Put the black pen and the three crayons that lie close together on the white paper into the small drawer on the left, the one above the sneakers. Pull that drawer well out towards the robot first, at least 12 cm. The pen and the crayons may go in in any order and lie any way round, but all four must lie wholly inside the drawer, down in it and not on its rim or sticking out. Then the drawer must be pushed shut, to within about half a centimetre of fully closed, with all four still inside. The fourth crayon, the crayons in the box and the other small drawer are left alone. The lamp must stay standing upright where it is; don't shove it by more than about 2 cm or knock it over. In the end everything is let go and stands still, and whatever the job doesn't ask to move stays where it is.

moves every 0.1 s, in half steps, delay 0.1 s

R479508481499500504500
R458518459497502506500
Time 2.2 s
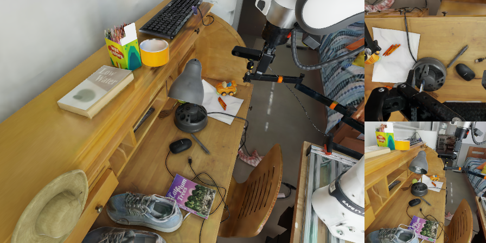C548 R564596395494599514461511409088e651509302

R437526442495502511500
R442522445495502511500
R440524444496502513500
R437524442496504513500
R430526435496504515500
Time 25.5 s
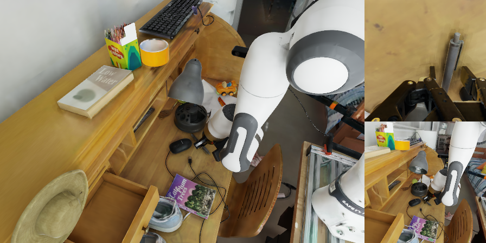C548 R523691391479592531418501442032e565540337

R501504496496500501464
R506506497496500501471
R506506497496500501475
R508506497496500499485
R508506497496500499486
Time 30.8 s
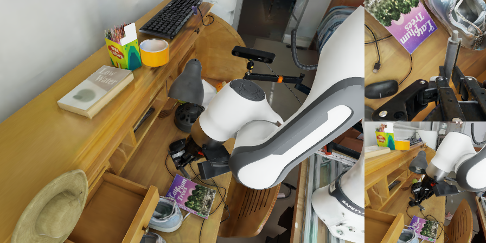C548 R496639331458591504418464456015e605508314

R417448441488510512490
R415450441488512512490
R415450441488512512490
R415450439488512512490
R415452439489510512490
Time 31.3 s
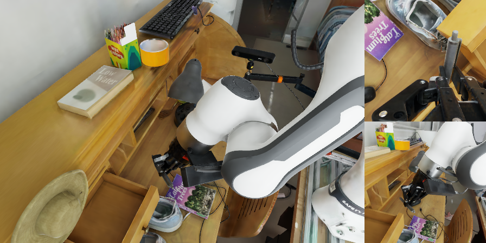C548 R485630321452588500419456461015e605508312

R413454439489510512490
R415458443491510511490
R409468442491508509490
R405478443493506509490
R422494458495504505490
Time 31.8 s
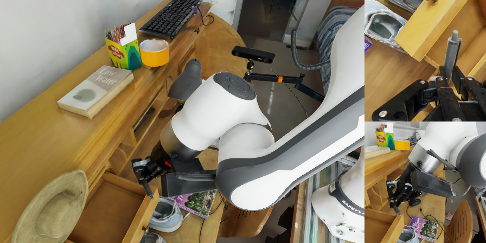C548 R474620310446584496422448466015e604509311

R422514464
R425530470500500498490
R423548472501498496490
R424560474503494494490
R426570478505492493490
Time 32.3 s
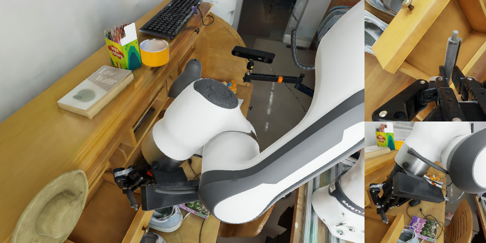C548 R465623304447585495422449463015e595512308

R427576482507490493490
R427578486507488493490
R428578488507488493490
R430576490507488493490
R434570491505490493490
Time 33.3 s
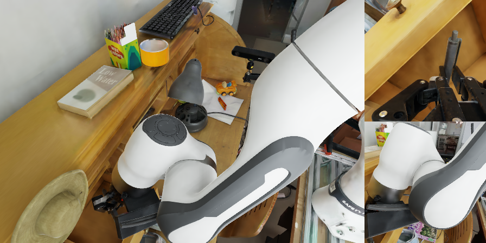C548 R454639300454589496423458451015e579522305

R463538497
R463538497502496498490
R463540495
R465536497502496498490
R467532496
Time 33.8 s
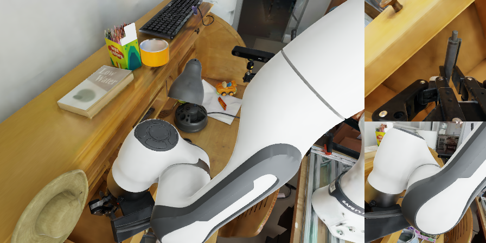C548 R452642299456590496424460449015e576523304

R471528498
R474524500
R476522499
R478520499
R478520499
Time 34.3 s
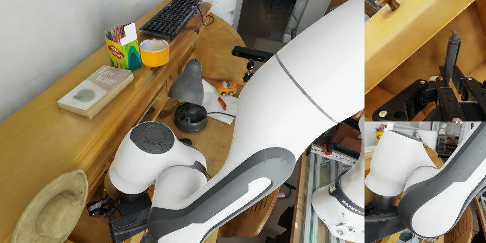C548 R451642299456590496424460448014e575524304

R480520501
R482518500
R484516500
R486514500
R486514500
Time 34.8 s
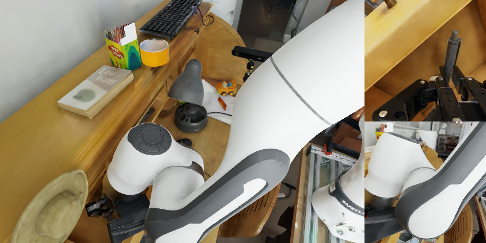C548 R450643299456590496424461448014e574525304

R488512500
R488512500
R488512500
R488512500
R488512500
R488512500
R490510499
R494506499
R496502499
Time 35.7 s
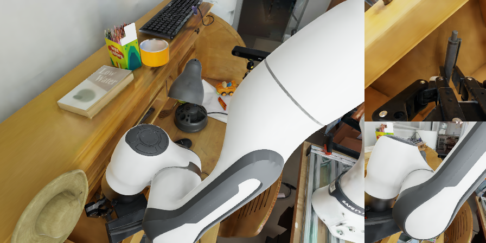C548 R449645300456590496424461448014e573526305

hold
hold
hold
R500502498500502500518
R500502498500502500518
R500502498500502500518
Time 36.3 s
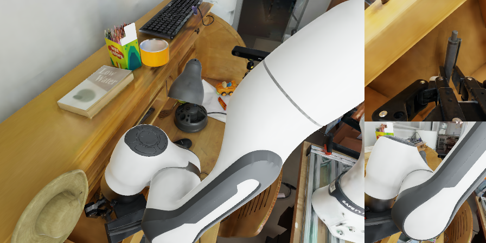C548 R449645300456590496425461448028e573527305

R500500498500502500508
hold
hold
hold
hold
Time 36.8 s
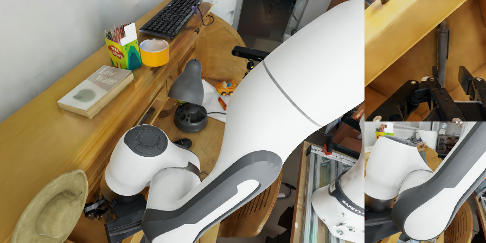C548 R449645299456590496424461448033e572527305

hold
hold
hold
R513480504496504503500
R526458511495510505500
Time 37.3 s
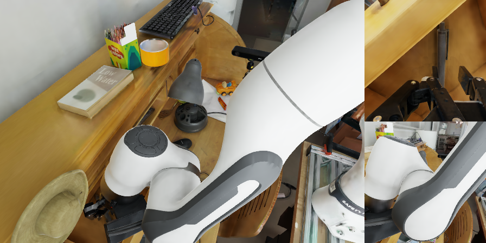C548 R449645299456590496424460449033e573526305

R539438517491514509500
R553422521489516512500
R568416521489516512500
R576414522489518512500
R578416523489518512500
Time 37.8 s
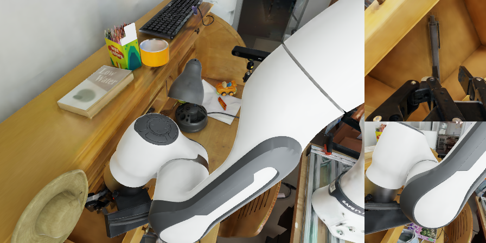C548 R452635301452587496422455456033e580521306

R578414523488518512500
R585428529489518510500
R589440532491516507500
R599464545493516505500
R606482552496514501500
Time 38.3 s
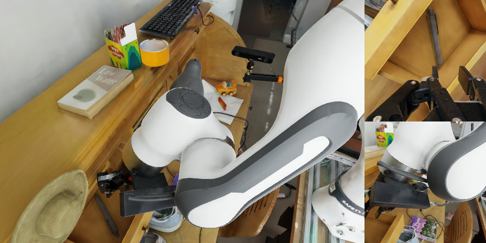C548 R463623308447585497420449468033e593513308

R586492540496510501500
R585504543500506498500
R585514545499504496500
R586520551501504494500
R591526558501504494500
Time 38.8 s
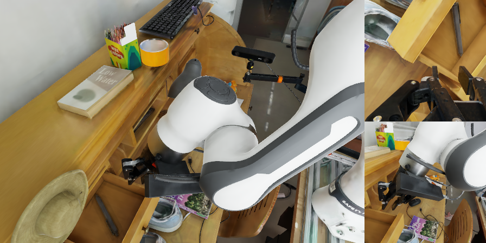C548 R473626315451587499417452472033e599510311

R591526562503502494500
R594528566503502492500
R576516550
R575518548503500495534
R578520550503498494534
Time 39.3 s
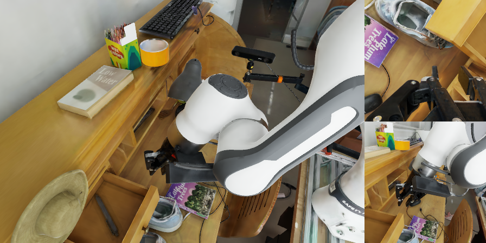C548 R486633326457590502413458475041e603509313

R587526557503498492530
R573518546503498494521
R575518548503498494511
R577520548503500494500
R587526557503500492500
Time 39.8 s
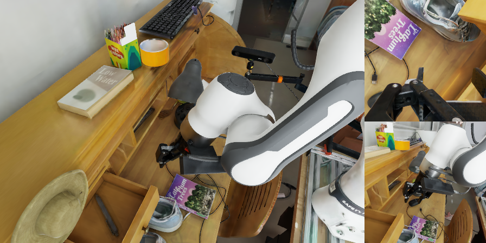C548 R495638334462592504410463476066e604508315

R573518544501498494500
R575518546501498494500
R577520548501498492500
R584526553501500490500
R571518543501500494500
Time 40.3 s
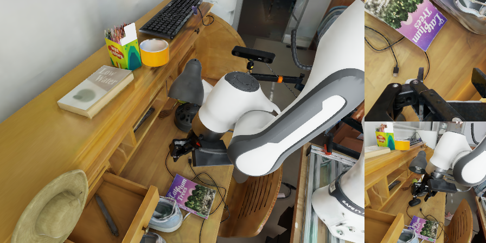C548 R505645344468594506407470477066e605508317

R571518545501500494500
R573520548501498492500
R579526558503500490500
R567518545503498492500
R565520549503500492500
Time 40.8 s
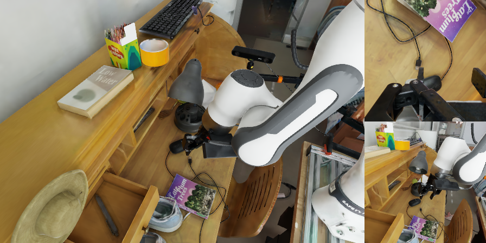C548 R515649353473596508405476479066e606508319

R566524553503500492500
R571532563503500490500
R559526550503500492500
R558528555503500492500
R559530558505500491500
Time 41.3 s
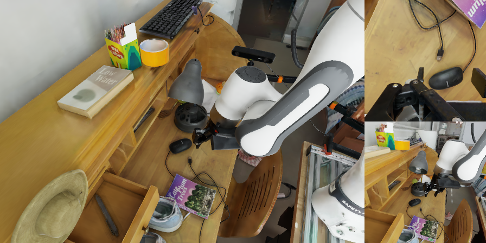C548 R524654363479597510404481482066e605509321

R566532568505500489500
R554526555505500491500
R551526560505500491500
R548526566505502491500
R551528578507502489500
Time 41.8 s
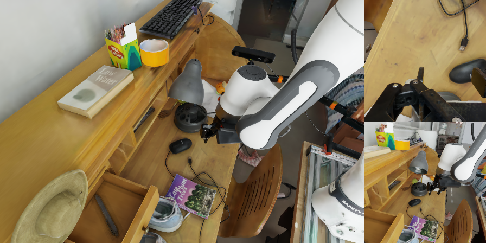C548 R534659374486598513402488485066e601510323

R540522567507500491500
R538524571507500491500
R539524575507500491500
R542528585507502491500
R534522568507500493500
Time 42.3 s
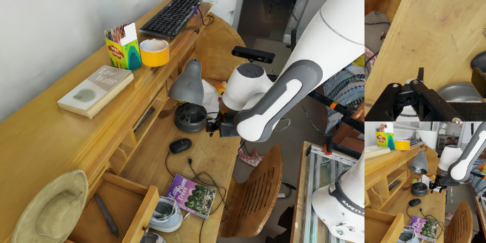C548 R541663387492598516401494488066e596513327

R530522573507500493500
R529524579507502493500
R531526591509502493500
R532528601509502493500
R529528605509502495500
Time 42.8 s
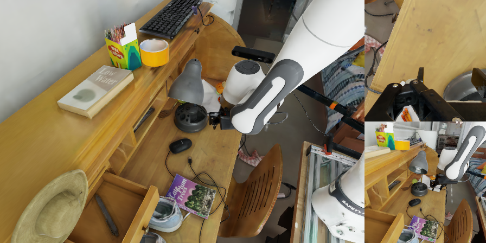C548 R546667401497598520400499491066e590517331

R524528604509502495500
R516528603510502497500
R508530602510500499500
R504530598510500499500
R500530601510500501500
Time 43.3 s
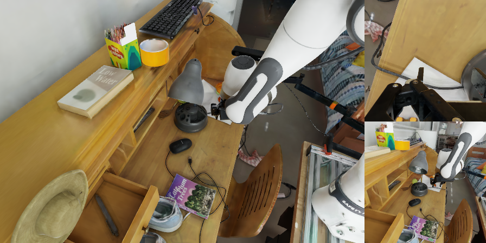C548 R550670419501597526400503494066e584523339

R498530603510500501500
R496528604510500501500
R494528604510500503500
R492528604512500502500
R492528604510500503500
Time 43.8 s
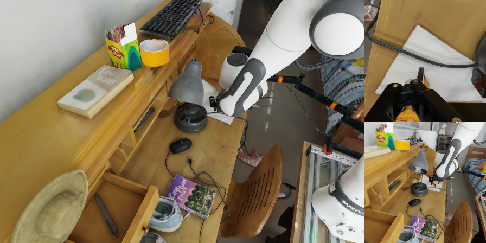C548 R550674437503595532400505496066e579531347

R493530606510502503500
R493530606510502503500
R492528600510500503500
R492524576506500503500
R493522566506500503500
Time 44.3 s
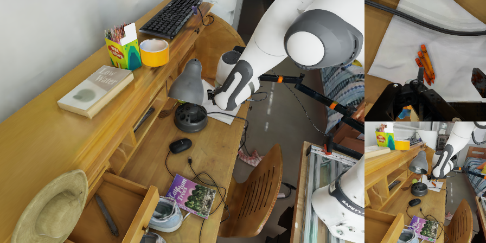C548 R550677453505593537400506499066e576540354

R494518555
R495516551
R496514545503500504500
R497514539
R498512531502498502500
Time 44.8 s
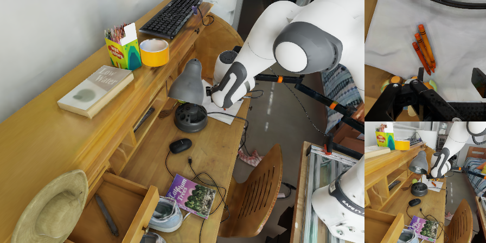C548 R549679461505591540400506499066e574545357

R497512525
R497510523
R499508524500500502500
R503508524
R504506518
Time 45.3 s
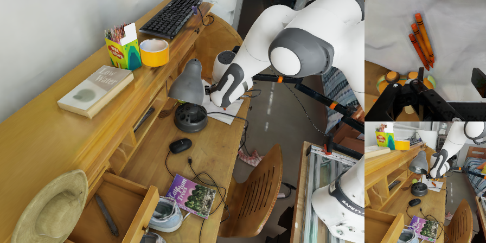C548 R548680465505591542400506499066e574548359

R506506511
R505504507
R505504503
R505504503
R504504501
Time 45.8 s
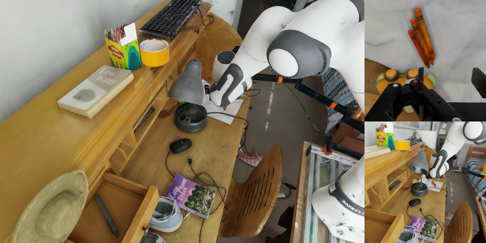C548 R548680466505591542400506499066e573549360

R504504501
R504504501
R504502501
R504502501
R504502501
R502502502
R502504502
R502504500
R502504500
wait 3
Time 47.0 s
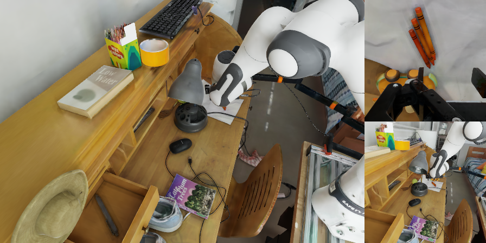C548 R549680466505591542400506500066e574549360

hold
hold
hold
hold
hold
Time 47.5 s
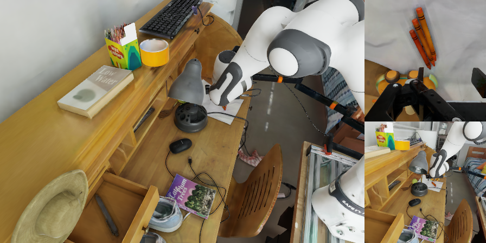C548 R549681467504591541400505499066e574549361

hold
R514520496500498502500
R527542494501498504500
R535552493501498506500
R537554493501498506500
R527542494
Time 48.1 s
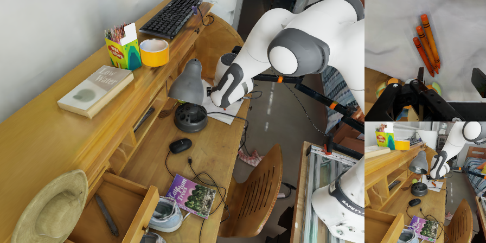C548 R553688466502592539400503499066e576551364

R515530494
R503518494
R497512494
R497512496
R500512500
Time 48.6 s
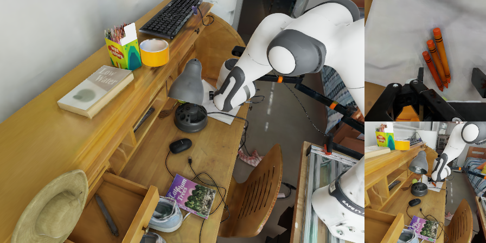C548 R554691465502592539400502498066e577553367

R502514502
R500514502
R501514504
R501516504
R501514504
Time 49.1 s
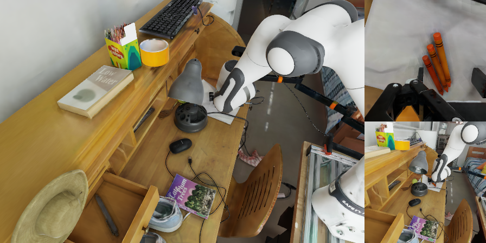C548 R554692465501592539400502498065e577554367

R501514504
R501506504504498501490
R501496504504498501490
R502498502504498499460
R508500499502500500460
R510502499502500500460
R513506494502500498460
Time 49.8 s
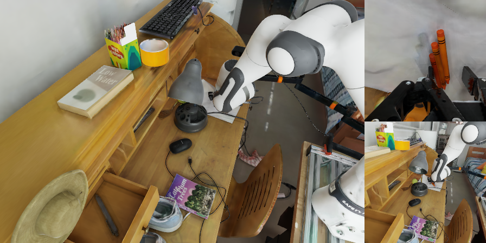C548 R552691466500591540400501497027e577554367

R515508492500500498468
R515508492500500498478
R515508492500500498484
R515508492500500498484
R515508490500500498484
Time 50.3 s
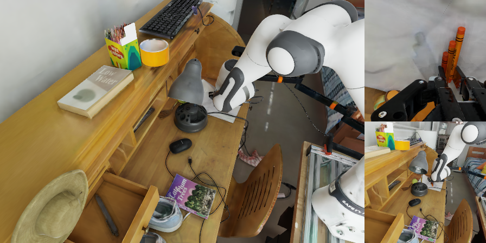C548 R553691466500591541400501497017e577554367

R513508490
R513508490
R513508490
R513508490
R511494490502502498490
R507482489501502496490
R502462488501504494490
R498444486503506492490
R490422485503508492490
R480404485503508494490
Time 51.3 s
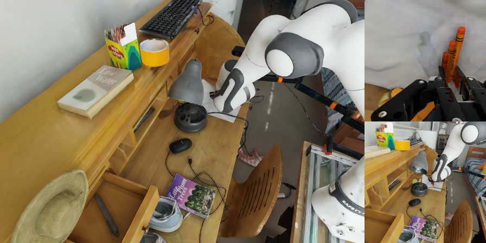C548 R554687466504591542400506498017e575552364

R480416487501508496490
R484436486500506500490
R492458489500506502490
R499470490500506502490
R497476492
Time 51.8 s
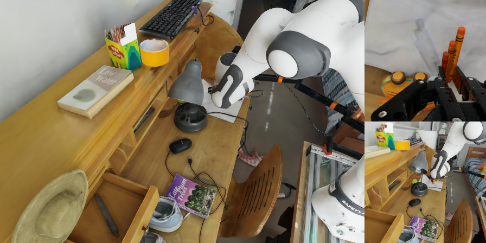C548 R552681465506590542400507499017e573549359

R493474495
R489474495
R489472495
R489472495
R489472495
R489472495
R489472495
R489476495
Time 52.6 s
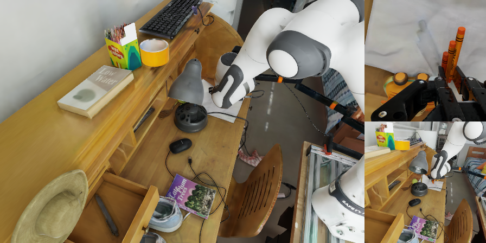C548 R552680465506590543400507500016e573548358

R493482495
R497490494
R502498498
hold
hold
